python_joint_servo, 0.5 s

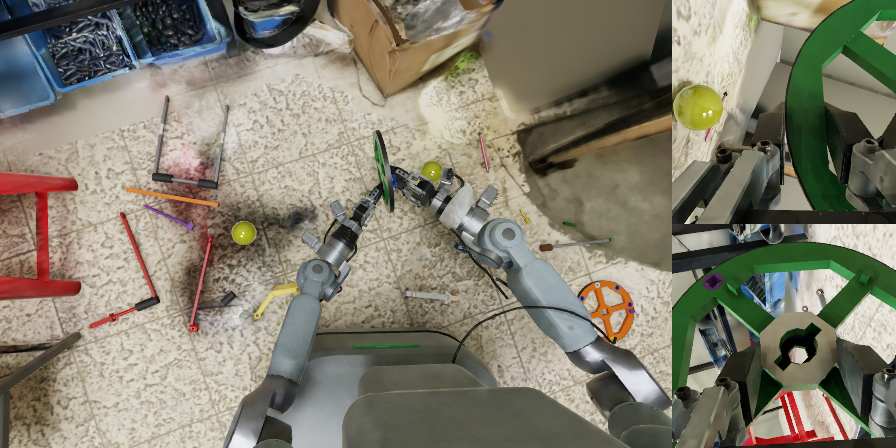R joints -63 57 -4 92 117 -23 0, 455 3 247, 55 78 -29, -25 -18 -95, 46. L joints 75 -79 -8 -72 -103 21 26, 434 -5 163, 80 -59 -10, 25 18 95, 23. Camera 293 200 1105, 5 -9 -100, -1 -100 9
right.servo_j([-1.093, 1.001, -0.072, 1.601, 2.038, -0.399, 0.005])
right.gripper.move(0.046)
left.servo_j([1.307, -1.374, -0.138, -1.254, -1.790, 0.367, 0.447])
left.gripper.move(0.023)

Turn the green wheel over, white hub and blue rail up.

right.servo_j([-1.092, 1.000, -0.077, 1.601, 2.038, -0.397, 0.006])
right.gripper.move(0.000)
left.servo_j([1.307, -1.374, -0.139, -1.253, -1.790, 0.367, 0.451])
left.gripper.move(0.036)
